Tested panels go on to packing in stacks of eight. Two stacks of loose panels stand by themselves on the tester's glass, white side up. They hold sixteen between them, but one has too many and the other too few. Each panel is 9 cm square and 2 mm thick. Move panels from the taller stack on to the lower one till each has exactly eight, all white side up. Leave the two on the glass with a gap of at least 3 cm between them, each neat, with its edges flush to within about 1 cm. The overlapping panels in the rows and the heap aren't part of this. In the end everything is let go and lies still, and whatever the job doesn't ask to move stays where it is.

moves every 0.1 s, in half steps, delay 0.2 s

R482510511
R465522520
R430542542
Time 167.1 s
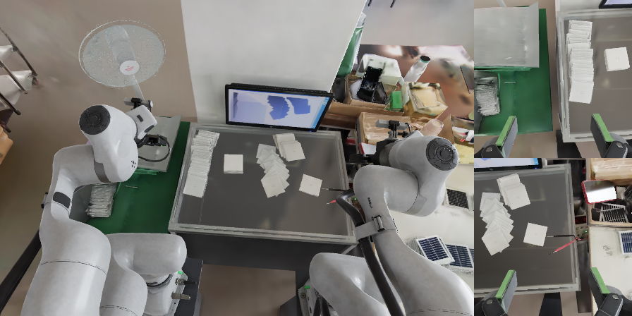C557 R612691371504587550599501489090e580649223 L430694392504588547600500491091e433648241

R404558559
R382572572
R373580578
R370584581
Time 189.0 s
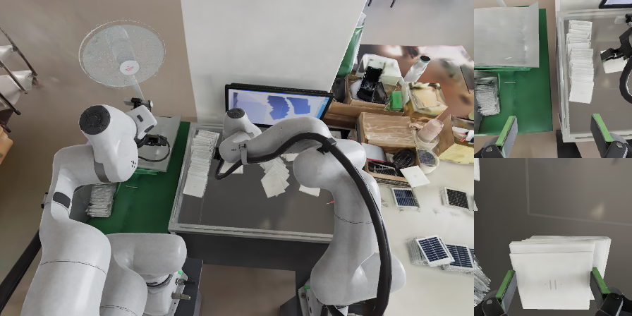C557 R499784427493600497600507501091e568658350 L430694392504588547600500491091e433648241

R503498495507502491500
R505498495507502491500
R505498495505500491500
R507498495503500493500
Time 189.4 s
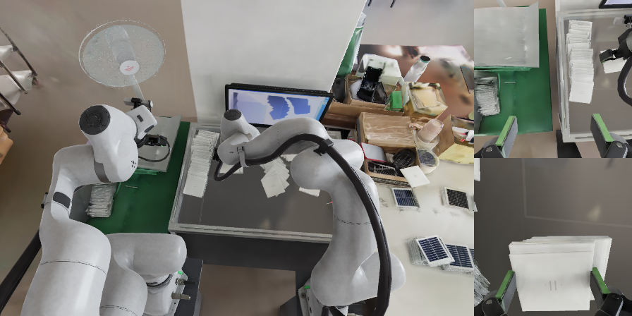C557 R498785427496600499600504500091e566658349 L430694392504588547600500491091e433648241

R507498495
R507498495
R509498494
R507498495
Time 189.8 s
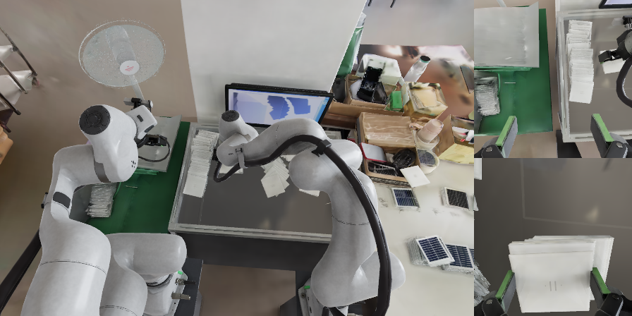C557 R498785427498600500600502501091e565658349 L430694392504588547600500491091e433648241

R507498495
R509498494
R509498494
R507498495
R507498495
R509498494
R510498496
R509498494
R507498495
R507498495
R507498495
R508498497
R509496494
R507496495
R507496495
R509496494
R509496494
R509496494
R509496494
R507496495
R507496495
R507496495
R507496495
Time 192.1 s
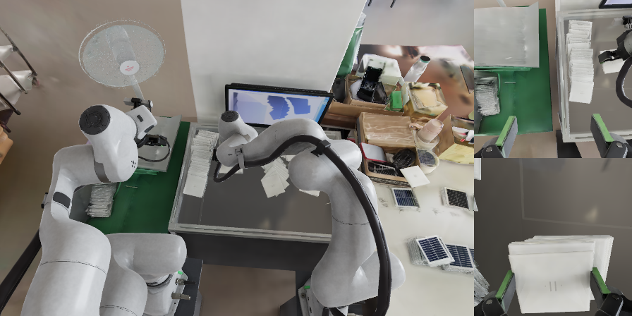C557 R498785427498600501600502501091e565658349 L430694392504588547600500491091e433648241

R507496495
R508496497
R506496497
R504498497
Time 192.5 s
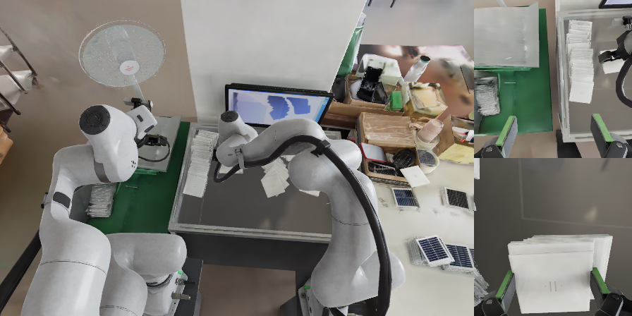C557 R498785427499600501600501500091e565658349 L430694392504588547600500491091e433648241

hold
hold
hold
hold
R502498500
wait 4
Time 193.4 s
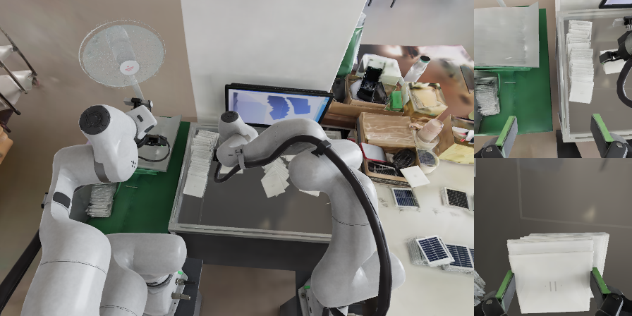C557 R499785426500600501600500500091e565658348 L430694392504588547600500491091e433648241

hold
R498500500502500500489
R498500500500500500489
R498500500500500500490
hold
R498496502
R498490502
R498480500
R498470500
R500468498
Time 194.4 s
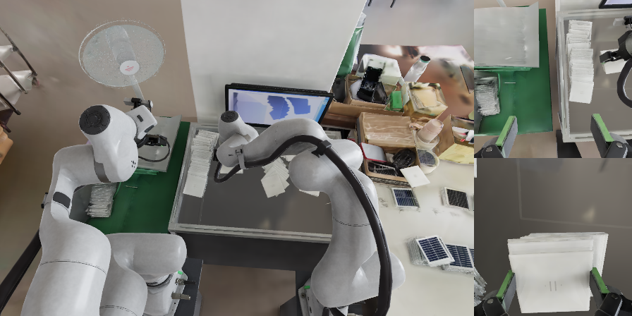C557 R499784426500600501600500500090e565657348 L430694392504588547600500491091e433648241

R497466496
R497478494
R494488491
R494496491
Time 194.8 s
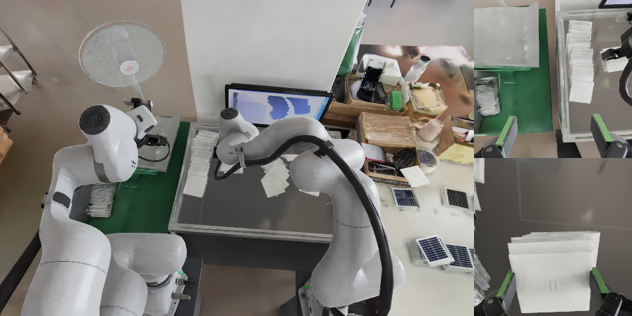C557 R500780428501600502600499500090e565655347 L430694392504588547600500491091e433648241

R492500491
R492500491
R492498491
R492498491
R493498493
R493498493
R493498493
R493498493
R493498493
R493498493
R493498495
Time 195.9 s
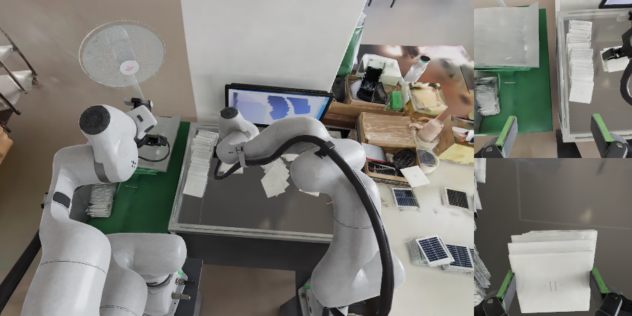C557 R500779427501600502600499500090e565654346 L430694392504588547600500491091e433648241

R495498497
hold
hold
hold
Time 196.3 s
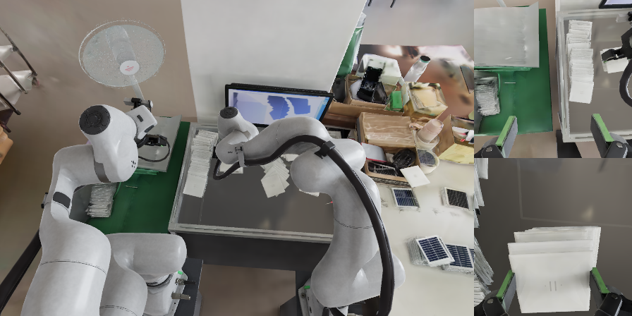C557 R499779426500600501600500500090e565654346 L430694392504588547600500491091e433648241

hold
R508488501
R514474500
R545460490500520502490
R574450480500542502490
R612452467500566500490
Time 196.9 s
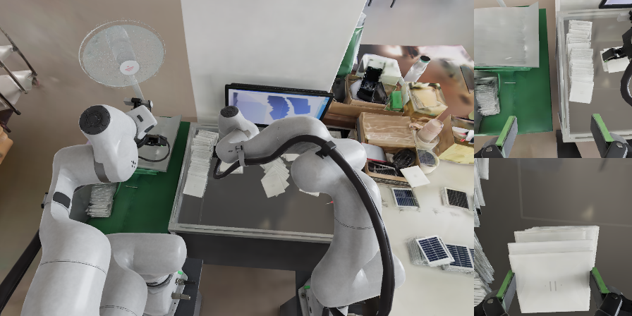C557 R500777426500600501600500499090e566653345 L430694392504588547600500491091e433648241

R639456458502582498490
R653466454504592497490
R656474452506596499490
R655482448506596499490
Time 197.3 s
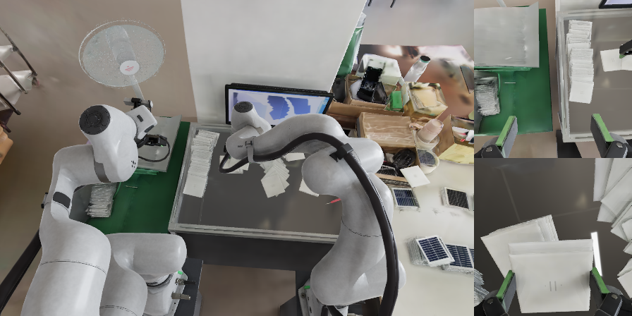C557 R515770423500600498595500469090e571645339 L430694392504588547600500491091e433648241

R653486448506598501490
R652490448506598501490
R650494451506598501490
R648498453506598499490
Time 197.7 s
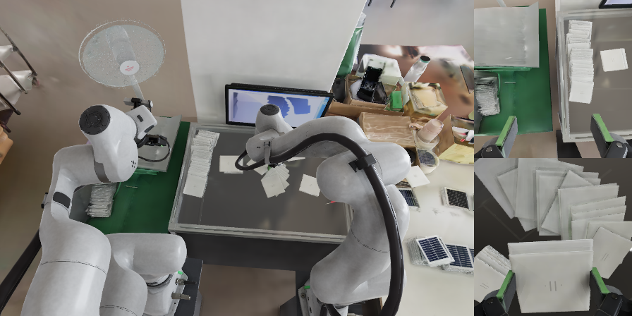C557 R538768417501600498569498428090e577636329 L430694392504588547600500491091e433648241

R645500455506598499490
R643506458506596501490
R641510460506596501490
R632516464506592501490
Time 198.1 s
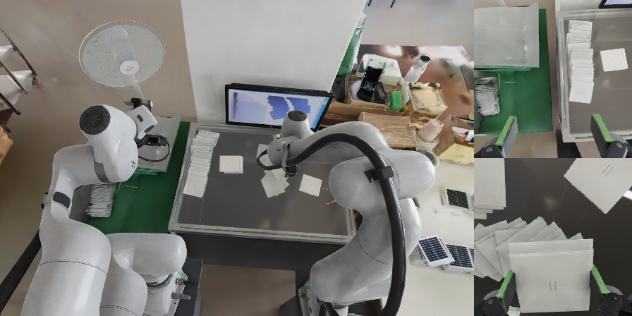C557 R562769410501600498526498404090e582630321 L430694392504588547600500491091e433648241

R622522467506586499490
R595528476506568499490
R574532483506552499490
R546530494506532499490
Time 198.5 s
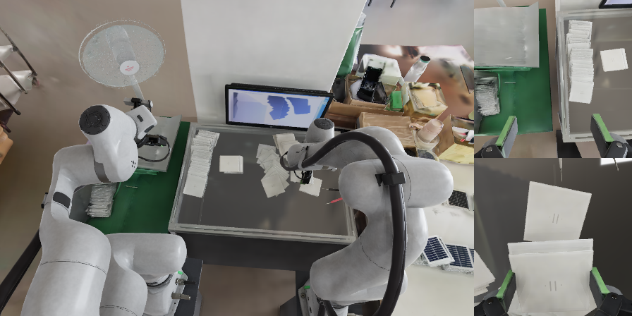C557 R583772403500600498481498402090e586628318 L430694392504588547600500491091e433648241

R525528504506518499490
R510522511504508499490
R503516516504506499490
R503512518504504499490
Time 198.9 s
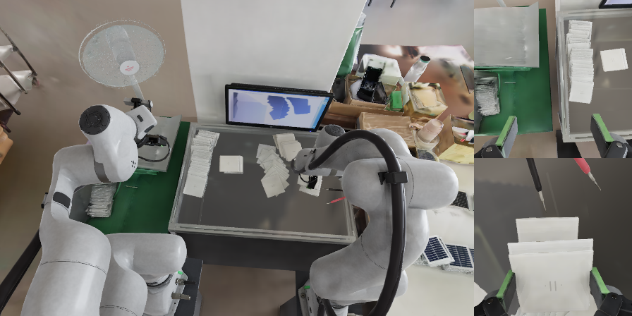C557 R591775400500600498466498406090e588628318 L430694392504588547600500491091e433648241

R503510518506504499490
R503508520506504499490
R503508518
R503510518
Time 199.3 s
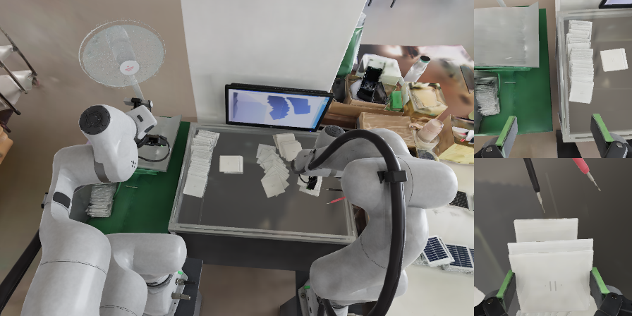C557 R591776400500600498465498406090e588629318 L430694392504588547600500491091e433648241

R503510516
R503510516
R503510516
R503508516
R503508516
R502508514
R502508512
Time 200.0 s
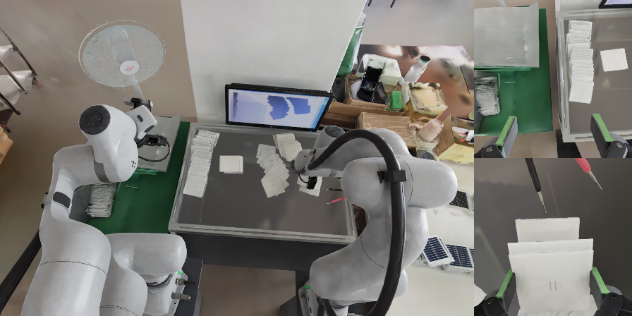C557 R591776400500600499465499406090e588629318 L430694392504588547600500491091e433648241

R502506512
R502506512
R502506512
R502506512
R502506512
R502506510
R501504508
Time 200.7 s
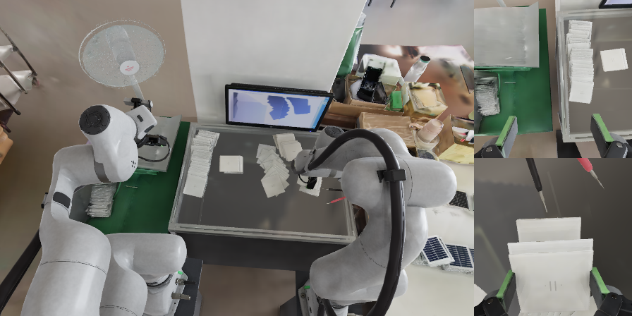C557 R591776401500600499464499407089e588629319 L430694392504588547600500491091e433648241

R501502506
R501498506
R501498506
R503498504
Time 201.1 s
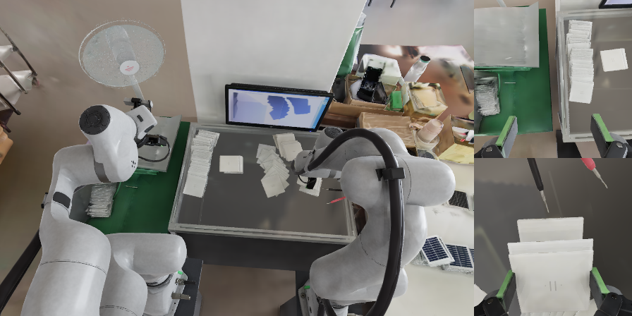C557 R591777401500600500463500407089e588629320 L430694392504588547600500491091e433648241

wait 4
R504510497
R509520494
R511532492
R515542491
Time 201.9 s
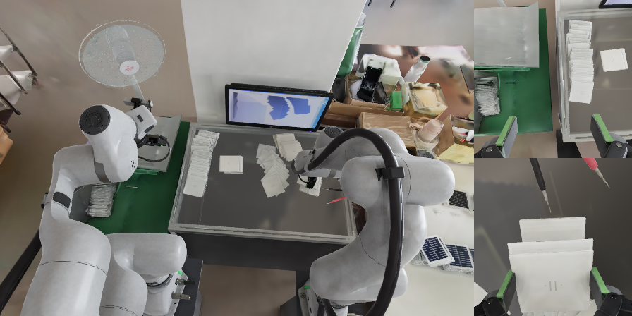C557 R591777402500600500463500407089e588630320 L430694392504588547600500491091e433648241

R513544492
R511542492500500500490
R509534492
R505528495
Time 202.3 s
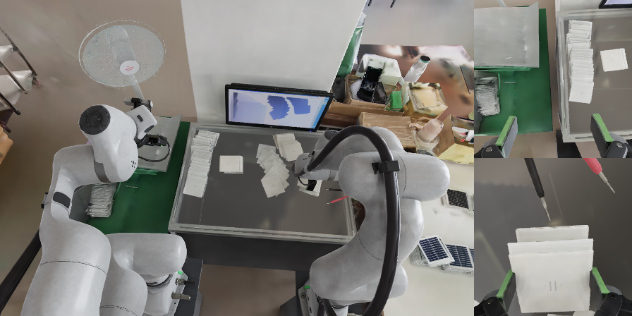C557 R593783401500600500462500407090e588631324 L430694392504588547600500491091e433648241

R503518495
R502512498
R502506500
hold
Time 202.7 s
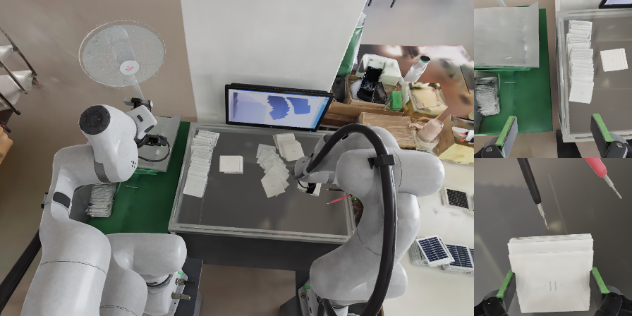C557 R594787400501600500462500408090e589633327 L430694392504588547600500491091e433648241

hold
hold
hold
R500500500500498502514
hold
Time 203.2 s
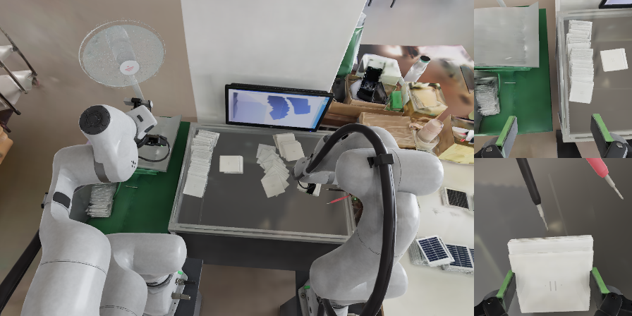C557 R594788400501600500462500408090e589634328 L430694392504588547600500491091e433648241

hold
hold
R496496499
R496490499
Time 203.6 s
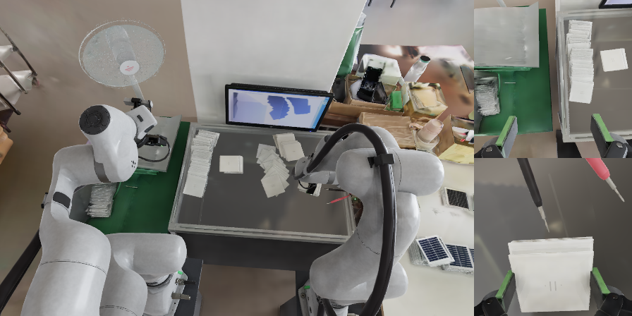C557 R594788400501600500462500407090e589634328 L430694392504588547600500491091e433648241

R498486498
R498480498
R501480496504500499500
R505480491510500496500
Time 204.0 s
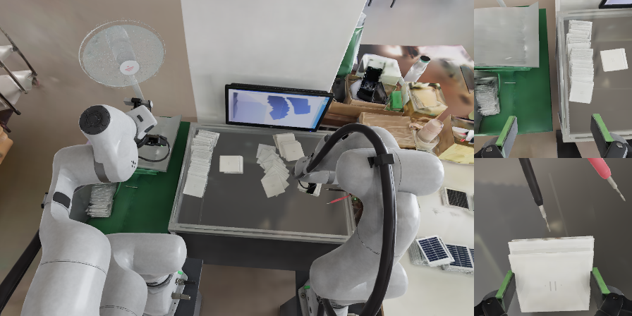C557 R594787401500600500462500407090e589634328 L430694392504588547600500491091e433648241

R510480486513500494500
R513484480515500493500
R512486476513500492500
R506488477513500492500
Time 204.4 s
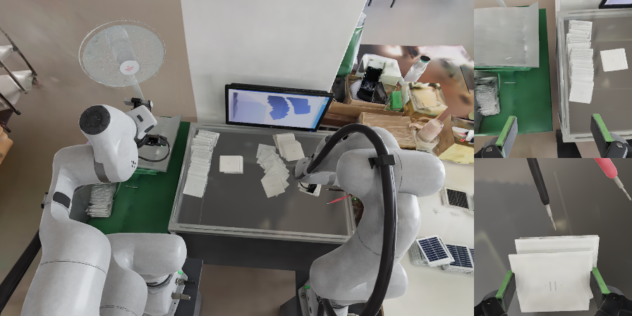C557 R595786402501600505463505407090e589633327 L430694392504588547600500491091e433648241

R500492478509502494500
R496496478506502497500
R495498481
R495498481
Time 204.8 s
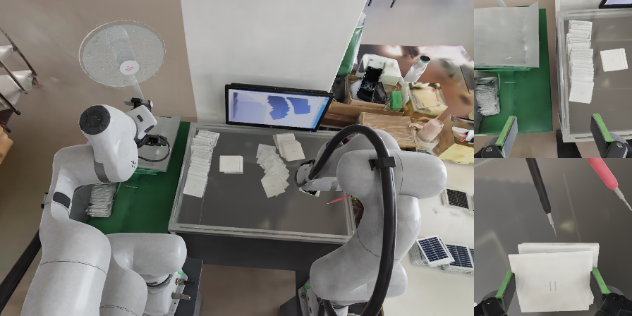C557 R597786401504599511463512408090e588632326 L430694392504588547600500491091e433648241

R495498481
R495498481
R495498481
R495498481
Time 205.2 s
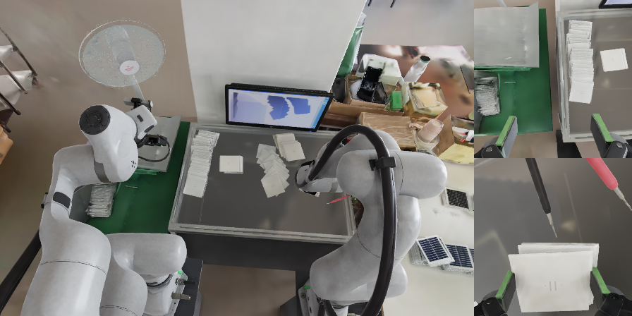C557 R597786401504599512463513408091e588632325 L430694392504588547600500491091e433648241

R496498487
R499496496
R501492504
R501490508
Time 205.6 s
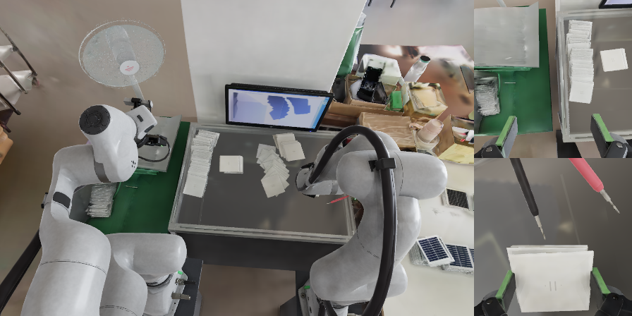C557 R596787398504599511462512408091e588632325 L430694392504588547600500491091e433648241

R501490508
R501490508
R501490508
R501490508
R501494506
R500496502
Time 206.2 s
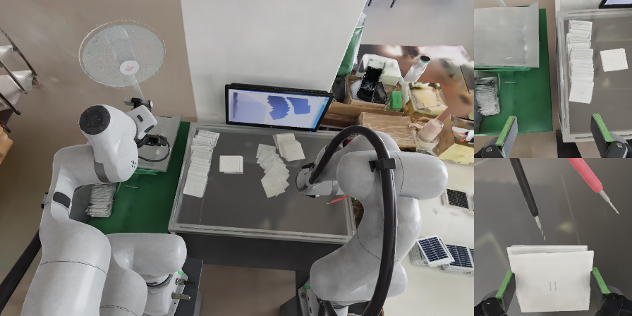C557 R596786398504599511462512408091e588632325 L430694392504588547600500491091e433648241

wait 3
R500502500
R500504500498498500500
R502506500
R502508500498496500500
R504510499
R504512499498494498500
R504512499498492500500
R506512499498492500500
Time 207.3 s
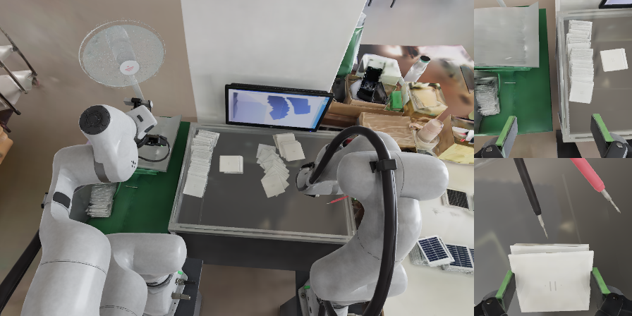C557 R596786399504599512463513408091e588632324 L430694392504588547600500491091e433648241

R506514501498492500500
R506514501500492500500
R508514501500492500500
R509516503500492500500
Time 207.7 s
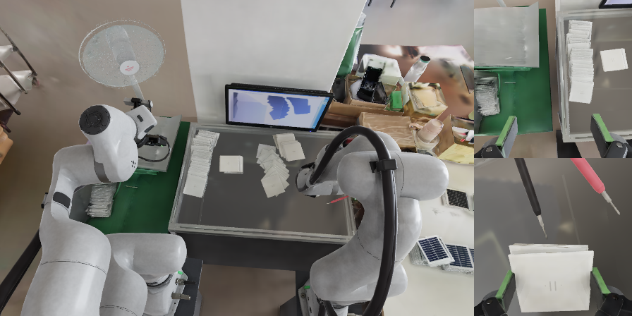C557 R596786398504599512464512407091e588632324 L430694392504588547600500491091e433648241

R511516502498494500500
R511516504498494500500
R509516505500492500500
R507516505500492500500
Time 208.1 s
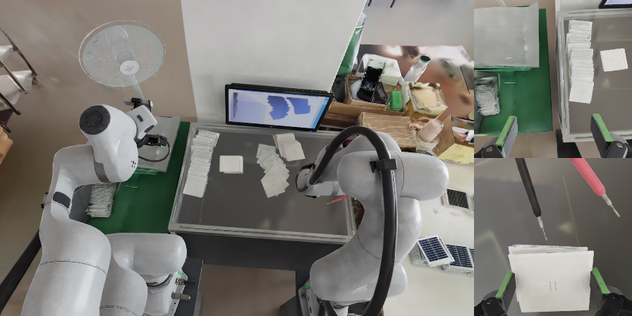C557 R597786398505599512466512407091e588632324 L430694392504588547600500491091e433648241

R507514505500494500500
R505514505
R505514505
R505514505
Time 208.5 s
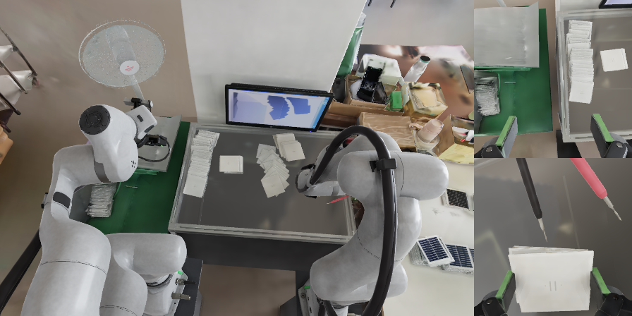C557 R597786398505599512467513406091e588632325 L430694392504588547600500491091e433648241

R505514505
R505514505
R505512505
R505512505
R503508506
R503506506
R501504508
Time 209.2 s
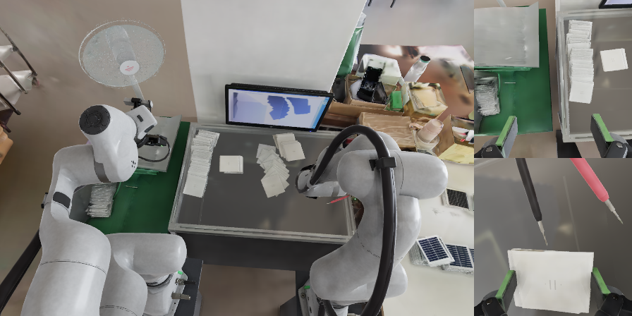C557 R597788398505599512468513406091e589632325 L430694392504588547600500491091e433648241

R501504508
R501504508
R501504508
R501504508
R501504506
R501502506
hold
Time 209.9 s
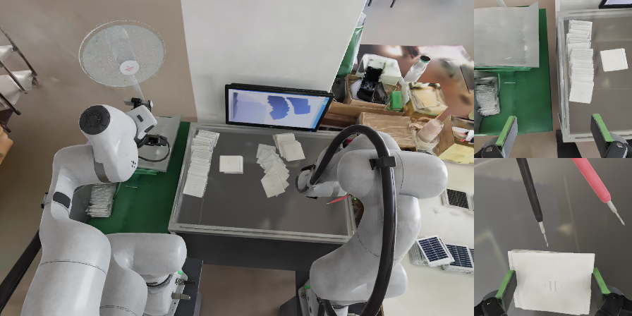C557 R598788398504599512469513406091e589633326 L430694392504588547600500491091e433648241

hold
hold
hold
hold
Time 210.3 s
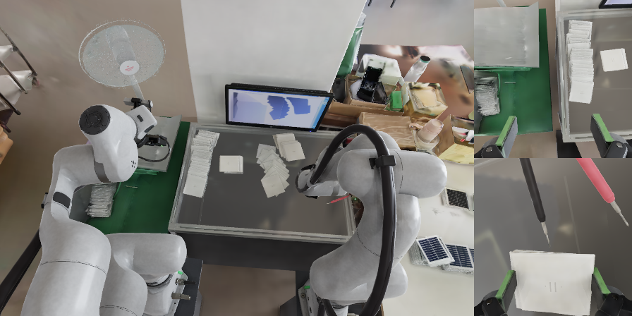C557 R598788399504599512469513406091e589633326 L430694392504588547600500491091e433648241

R498498498
R494498499498502500500
R492494499498504500500
R489492498498506500500
R486492498498508500500
R484490499498510500500
R482488499498510500500
R484486499498510500500
R485482496498510500500
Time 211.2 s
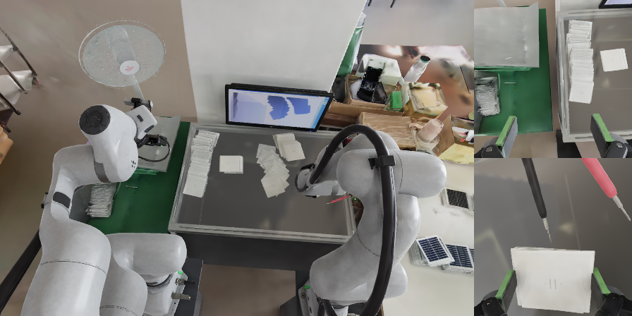C557 R597788399504599512468513406091e589633326 L430694392504588547600500491091e433648241

R487480496498510500500
R485470494496510501500
R483462493496508501500
R479448493498508500500
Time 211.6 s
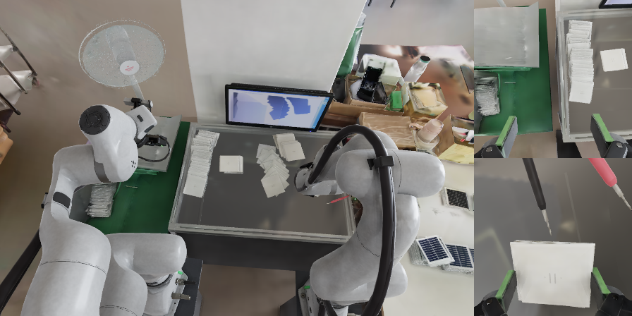C557 R595787400504599513466513407091e588633326 L430694392504588547600500491091e433648241

R475438494498506500500
R445428501495488497500
R418422508493468495500
R383426518491442493500
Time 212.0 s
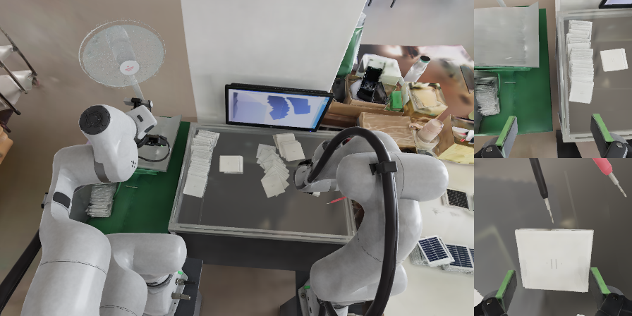C557 R592782402504599512466513407091e587631322 L430694392504588547600500491091e433648241

R360434525488424492500
R349448529488412490500
R347462534488408488500
R348474538487406486500
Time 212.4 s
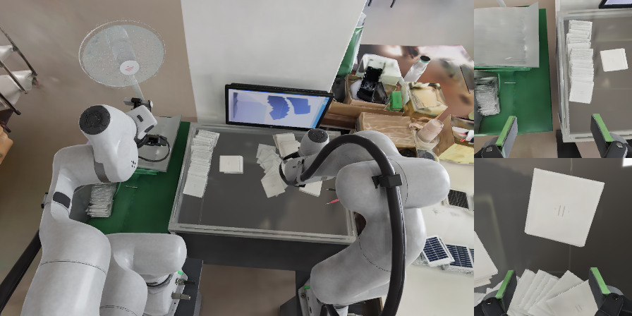C557 R575773406503599510494511401091e583628317 L430694392504588547600500491091e433648241

R349486542486404486500
R349498546486404486500
R348506550486404486500
R347512552486404486500
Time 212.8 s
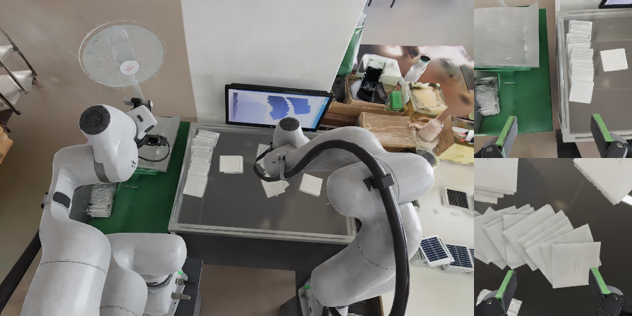C557 R551767411504600508543505410091e578630319 L430694392504588547600500491091e433648241

R347518554487404486500
R345524554487404486500
R345528556487404484500
R355536553487410484500
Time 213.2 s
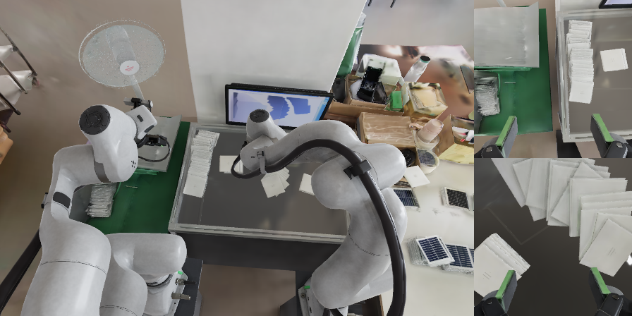C557 R527767417506600505581498441091e571636328 L430694392504588547600500491091e433648241

R363542551489416486500
R390550545492436489500
R411554539494456491500
R446548527496474490500
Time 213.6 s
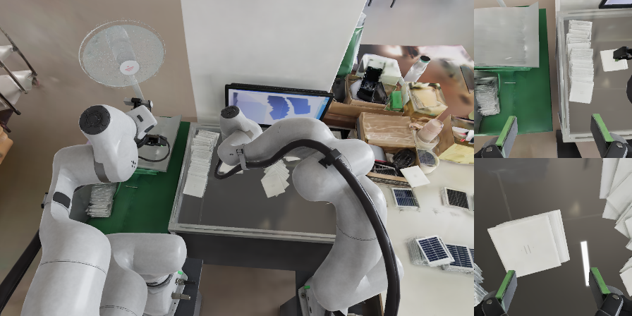C557 R505771423509600504598492484091e563647338 L430694392504588547600500491091e433648241

R469538519497486492500
R484522511499494492500
R493508505499496494500
R496500503501498494500
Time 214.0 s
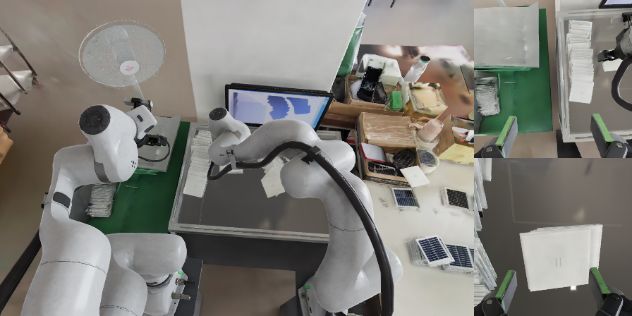C557 R497779427509600503600491498091e558656344 L430694392504588547600500491091e433648241

R498496498501498494500
R497496496501498492500
R499496494499498492500
R499498494499498492500
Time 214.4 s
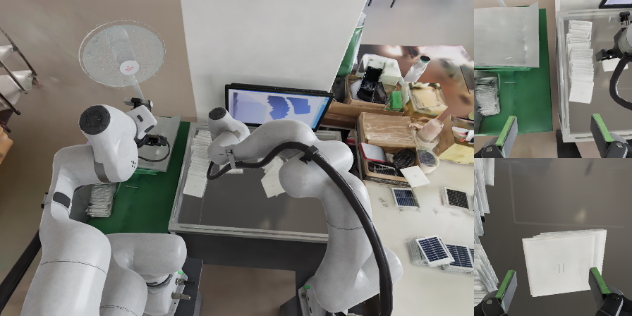C557 R496779428509600503600491498091e558657345 L430694392504588547600500491091e433648241

R497498494501498494500
R497500494501498494500
R497500494501498494500
R497500494501498494500
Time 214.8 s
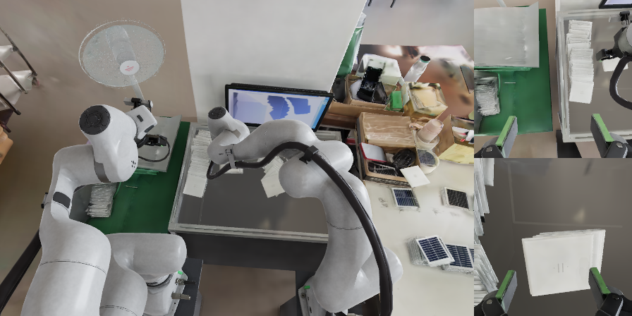C557 R496779428510599503600490498091e557658345 L430694392504588547600500491091e433648241

R497500494501498494500
R497500494501498494500
R499500494
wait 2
R505500503
R505500503
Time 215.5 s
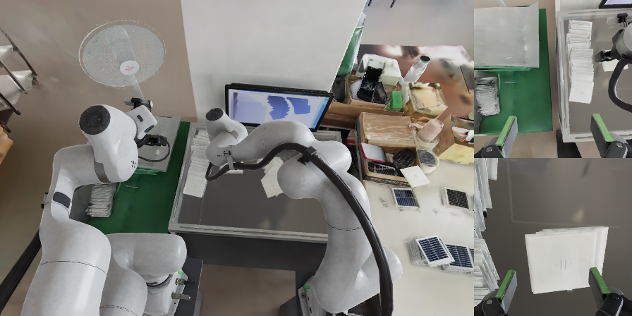C557 R495779427511599503599489500091e556658345 L430694392504588547600500491091e433648241

R503500504
hold
hold
hold
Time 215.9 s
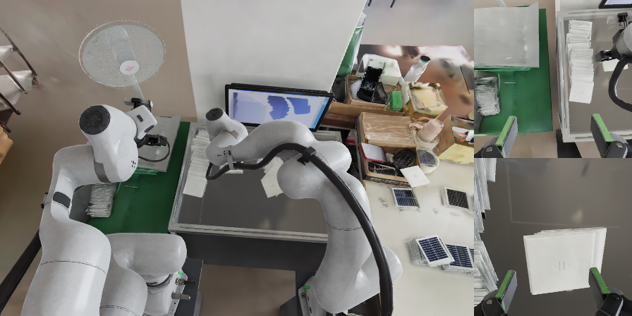C557 R496779427512599503599488500091e556658345 L430694392504588547600500491091e433648241

R502508502
R500516502
R502524502
R502528502
R505526503
R505522503
R505516505
